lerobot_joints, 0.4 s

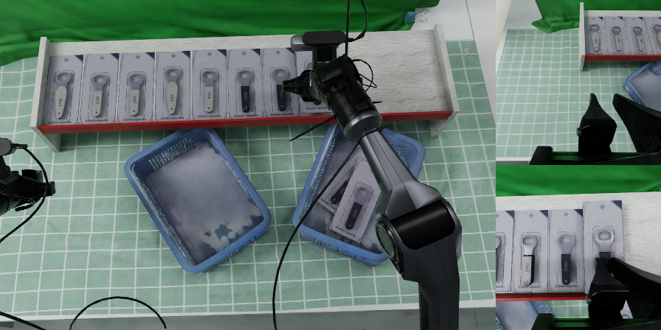R joints 22 128 -117 -11 62 22, 521 -132 141, 42 -1 -91, 2 -100 2, 20. L joints 26 75 -57 -22 46 36, 321 387 198, 55 -1 -83, 0 -100 1, 33. Camera 28 11 1024, 35 -1 -94, -2 -100 0
{"right_j1.pos": 21.5, "right_j2.pos": 127.6, "right_j3.pos": -117.5, "right_j4.pos": -10.6, "right_j5.pos": 61.5, "right_j6.pos": 22.3, "right_grip.pos": 20, "left_j1.pos": 26.0, "left_j2.pos": 74.7, "left_j3.pos": -56.8, "left_j4.pos": -21.9, "left_j5.pos": 46.3, "left_j6.pos": 36.0, "left_grip.pos": 33}

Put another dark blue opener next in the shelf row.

{"right_j1.pos": 21.3, "right_j2.pos": 128.3, "right_j3.pos": -117.1, "right_j4.pos": -10.3, "right_j5.pos": 61.1, "right_j6.pos": 22.2, "right_grip.pos": 14, "left_j1.pos": 26.0, "left_j2.pos": 74.7, "left_j3.pos": -56.8, "left_j4.pos": -21.9, "left_j5.pos": 46.3, "left_j6.pos": 36.0, "left_grip.pos": 34}
